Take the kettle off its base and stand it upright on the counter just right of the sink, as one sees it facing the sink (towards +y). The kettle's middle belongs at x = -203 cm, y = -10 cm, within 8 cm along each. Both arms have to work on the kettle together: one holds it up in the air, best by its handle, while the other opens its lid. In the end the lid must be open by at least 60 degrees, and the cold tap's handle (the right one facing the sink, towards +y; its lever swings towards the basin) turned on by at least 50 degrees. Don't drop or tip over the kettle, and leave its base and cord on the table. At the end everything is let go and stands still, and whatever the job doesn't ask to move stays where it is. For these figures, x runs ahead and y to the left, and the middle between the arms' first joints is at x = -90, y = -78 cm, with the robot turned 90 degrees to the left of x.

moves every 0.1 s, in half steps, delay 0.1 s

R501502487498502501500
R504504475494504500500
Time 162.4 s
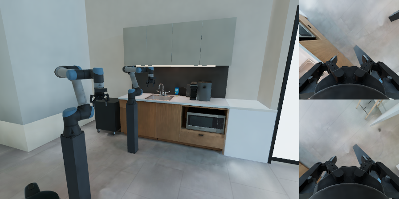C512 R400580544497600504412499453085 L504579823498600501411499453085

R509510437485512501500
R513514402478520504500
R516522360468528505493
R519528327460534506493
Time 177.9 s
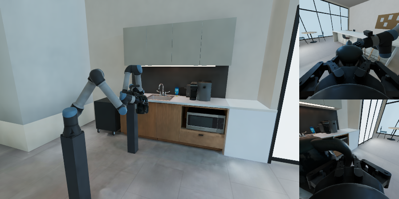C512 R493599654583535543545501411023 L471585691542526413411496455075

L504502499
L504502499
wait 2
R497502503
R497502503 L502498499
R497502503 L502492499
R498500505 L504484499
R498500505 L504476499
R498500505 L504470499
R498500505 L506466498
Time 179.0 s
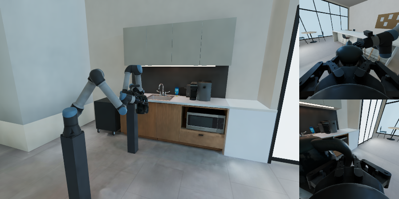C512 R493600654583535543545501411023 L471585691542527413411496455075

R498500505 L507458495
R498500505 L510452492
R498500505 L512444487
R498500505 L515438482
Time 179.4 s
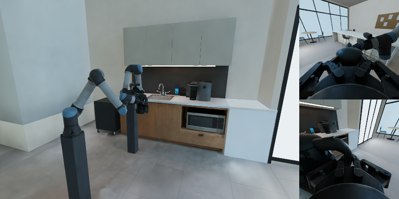C512 R493600654583535542545501411023 L472581690542527413411496455075

R496500508 L519436476
R496500508 L521436471
R496500508 L525440465
R496500508 L527444462
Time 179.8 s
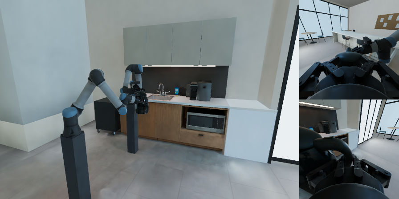C512 R493600654583535542545501411023 L473574687542527413411496455075

R496500508 L529450457
R496500508 L530454455
R496500508 L531462457
R496500508 L529470457
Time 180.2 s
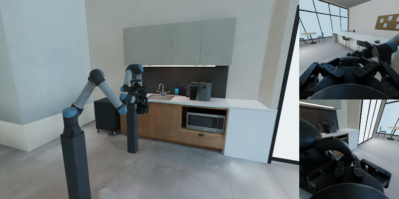C512 R493600654583535542545501411023 L476567682542526413411496455075

R496500508 L524480466
R496500508 L520488473
R496500508 L513496483
R498500505 L509502490
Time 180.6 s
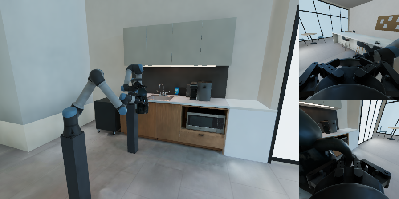C512 R493600654583535543545501411023 L479564677542526413411496455075

R500500504 L504504494
L503504497
L502504499
L502504499
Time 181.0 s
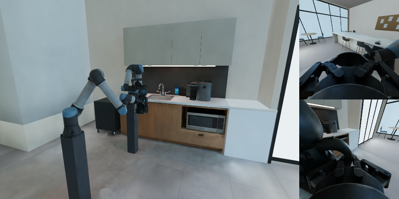C512 R492600655583535543546501411023 L480563676542526413411496455075

L503504501
L503504501
R500500500 L501506515
R501498502500498500490 L498508529502496499500
R500498504500494500490 L497514561504496505500
R498500507502492499490 L492516588503496509500
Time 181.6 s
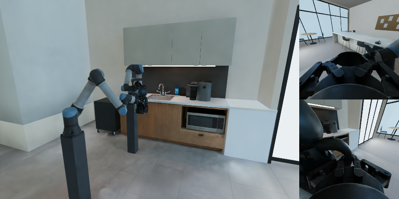C512 R492600655583535543546501411023 L480564678543526413411496455075

R497498510502488499490 L504524592506502528500
R498498511502486499490 L517530586508510546500
R497500514502482499490 L528534575511516564500
R495500517502480499490 L537538565511520577500
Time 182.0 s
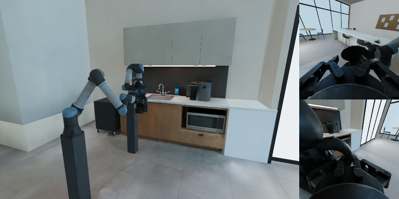C512 R491599658580534549551502414023 L480567688537534414411486456075

R494502519502476499490 L537538565512520583500
R494502519502474499490 L537536565509520588500
R493504522502472499490 L528534564507518589500
R492504524502472499490 L520532561505518590500
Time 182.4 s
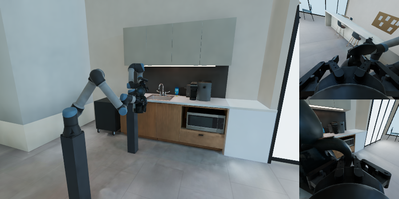C512 R490599660576533556559502419023 L484571694518546413416462462075

R492504524502472499490 L509530548502518591500
R491504527502472499490 L501528536499518590500
R491502527502472499490 L493528515495518591491
R489502528501472497490 L487528499495518589491
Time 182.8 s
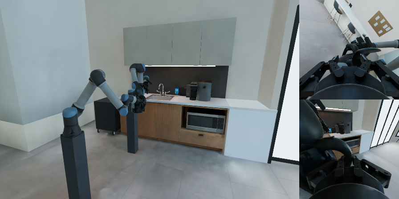C512 R488599665568532566569502428023 L486575700493549413433433467075

R489502528501472497490 L485528482490518589484
R488504526502472499490 L484530469488520590484
R489504523500476500490 L489530464486520588483
R491504522500478500490 L494530460485522587486
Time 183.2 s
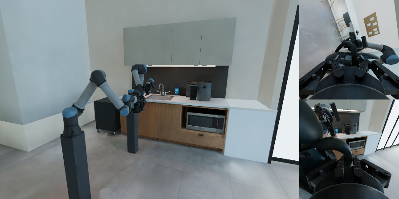C512 R486598669560531574577501437023 L484579698470539413461412475064

R494504517500480500490 L498528465484522578486
R495504515500484500490 L502526470485520569489
R497504510500488500490 L502522478488516554492
R500504506501492502490 L503520484491512540494
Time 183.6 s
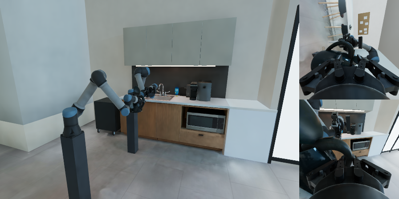C512 R484598672553531579583501444023 L483581693452519414491402483050

R503506501 L501514491494508524500
R506506498 L500510496497504514500
R507506495 L502506499498502507500
R506506493
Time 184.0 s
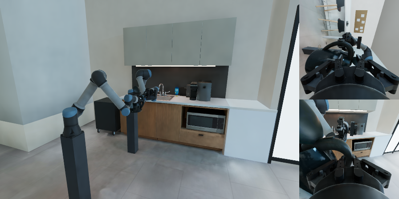C512 R483598673550530581585501447023 L483583691447510416503401486046

R508506493
R506506493
R506504493
R505504496
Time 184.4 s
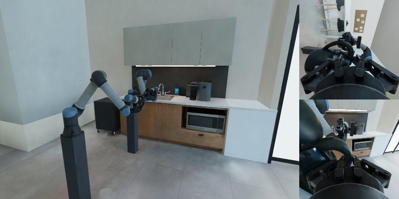C512 R484598673550531581585502447023 L483584691446509416504401487046

R501502497
hold
hold
hold
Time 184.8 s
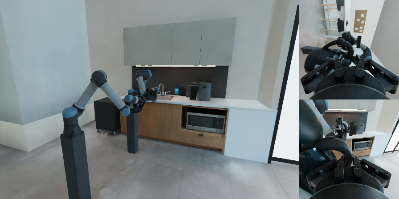C512 R484599673550531581584502446023 L484584692447509416504401487046

hold
L491500488
L483500477
L471500457
L461500442498502501500
L457502435
L455502436
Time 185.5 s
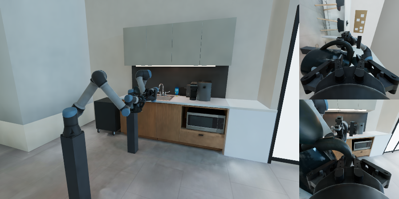C512 R484599672551531581584502446023 L481584688447509416504401487046

L456504438
L456504439
L461504446
L465504451
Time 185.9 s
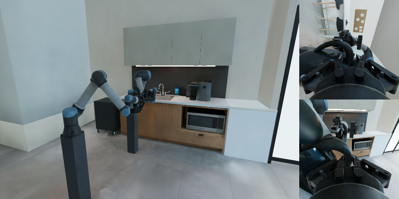C512 R484599672551531581584502446023 L477584680446509416504401487046

L474504465
L483502477
L488502485
L490500491
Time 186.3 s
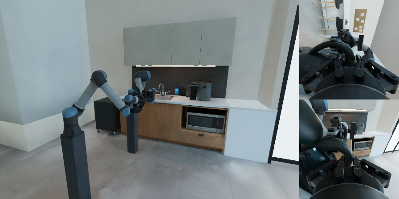C512 R484599673551531581584502446023 L474584676446509416504401487046

L493500494500500500460
L494500496500500500460
L495500498500500500460
hold
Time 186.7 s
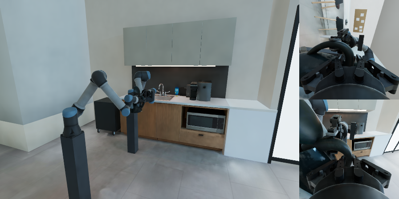C512 R484599673551531581584502446023 L473584675446509416504401487041

L497500499500500500464
L498500501500500500468
L498500501500500500468
L498500501500500500468
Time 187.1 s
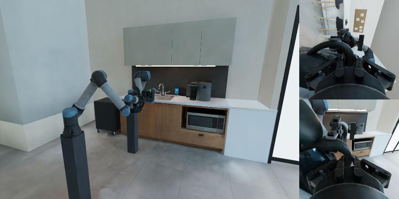C512 R484599673551531581584502446023 L473584675446509416504401487032

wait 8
R500500500500498500518
R502500499500498500518
R500500500500498500518
R502500499500500500518
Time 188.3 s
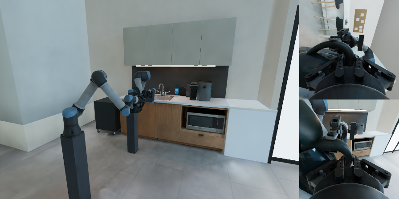C512 R484599673550531581585502447023 L473584675446509416504401487032

R502500499500500500516
hold
hold
hold
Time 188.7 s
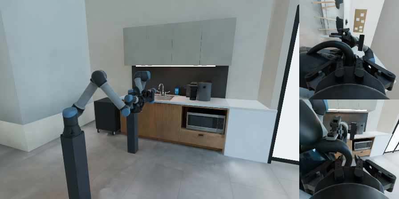C512 R484598673550531581585502447040 L473585675446509416504401487032

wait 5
R495500491
R489496483
R477488461 L507500508
R465480445 L513504517
R454472427500500500508 L525512538
R446468418500500500508 L536518557
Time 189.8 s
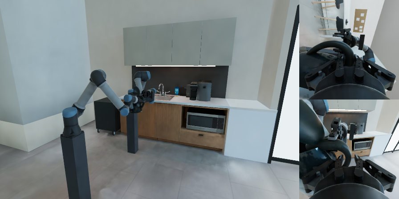C512 R482597669550531581585502447040 L473585676446509416504401487032

R437462406500500500528 L552520577500494500490
R431460395500500500528 L564518592500490500490
R433460399500500500536 L583510616500478500490
R437464406502500499533 L601502635500468500490
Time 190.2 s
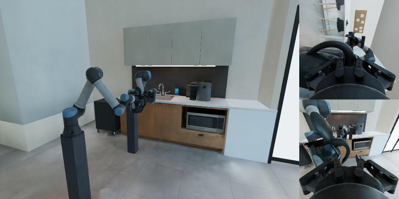C512 R474593656550531581584502446057 L479588685448509415504401487032

R450470427502500499528 L617494655500458500490
R460478444502500499517 L628490668500450500490
R472486465500498500509 L636488678500446500490
R482492479 L638488684500444500490
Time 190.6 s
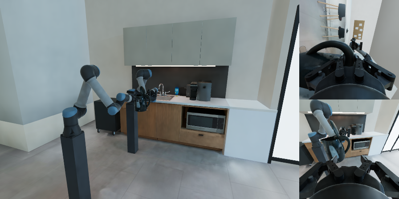C512 R469589648551531581584502446082 L492587701461509408506401488032

R490494489 L641486687500442500490
R493496494 L642486688500442500490
R495498498 L642486688500442500490
R496498500 L642486688500442500490
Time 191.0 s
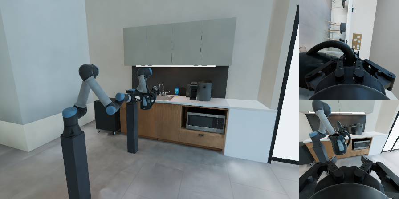C512 R468589646550531581585502447085 L508585723484509402509401490032

L640488689500444500490
L638488688500444500490
L636490689500444500490
L636490689500444500490
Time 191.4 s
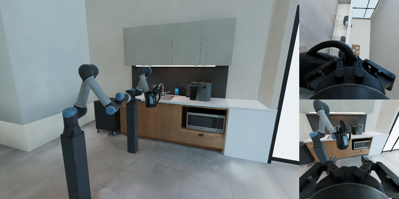C512 R468588646550531581585502447085 L525584746507509401511401492032

L635492691500444500490
L633492694500444500490
L632494694500442500490
L630496697500442500490
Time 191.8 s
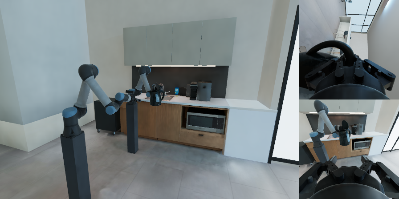C512 R468588646550531581585502447085 L542583768530509405512401495032

L627498698500442500490
L625498701500444500490
L624500702501444502490
L624500704500444500490
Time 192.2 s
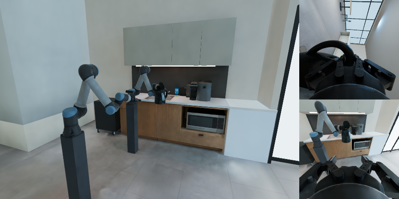C512 R468588646550531581585502447085 L557582792552509415513401498032

L625502705501444502490
L623506706498444501490
L622508709498444501490
L620510709498444501490
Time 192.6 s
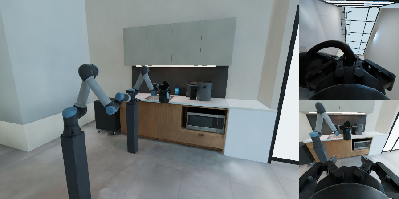C512 R468588646550531581585502447085 L574582819572509431513401501032

L619512712501444502490
L618512715501442502490
L616514715501442502490
L615516718501442502490
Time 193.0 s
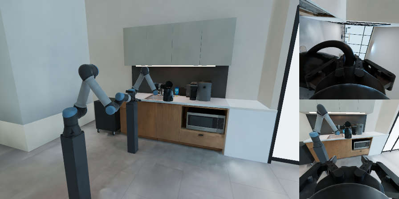C512 R468588646550531581585502447085 L586583841584509447513401504032

L613518718500444500490
L610518717500444500490
L608518718500444500490
L606518717500444500490
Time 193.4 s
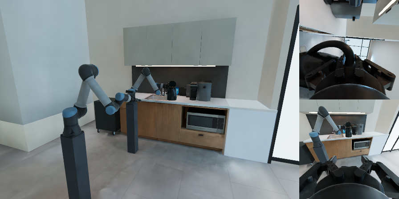C512 R468588646550531581585502447085 L599584866594509468512401507032

L606518717498444501490
L606518717499446503490
L606518717499446503490
L603518716501446502490
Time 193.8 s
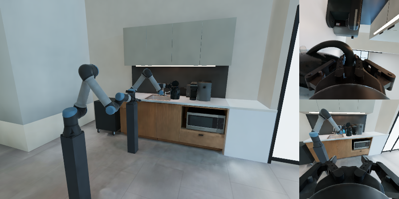C512 R468588646550531581585502447085 L614586895599509493510401510032

L600522706500448500490
L595524699500450500490
L579532667500458500490
L563540637500464500490
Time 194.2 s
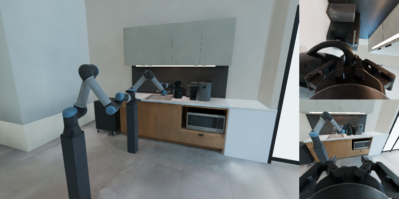C512 R468588646550531581585502447085 L624588916599509512508401511032

L544552597500474500490
L529562566500482500490
L517570541500490500490
L511576524
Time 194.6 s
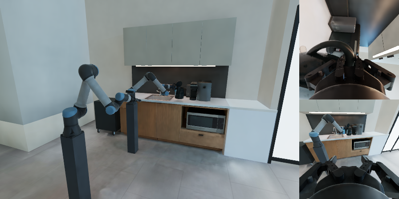C512 R468588646550531581585502447085 L630593929597509523506401512032

L506568515
L503558509
L502546506
L502536506
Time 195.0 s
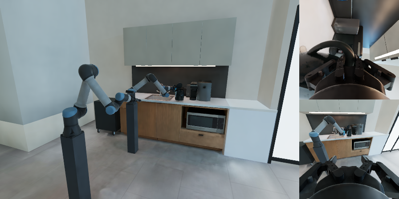C512 R468588646550531581585502447085 L631602931596509525506401512032

L500528504
L500522504
L500516504
L500512504
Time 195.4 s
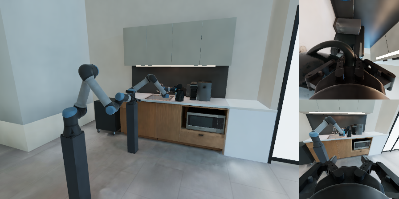C512 R468588646550531581585502447085 L631604931596509525506401512032

L501510504
L501510504
L501508504
L501508504
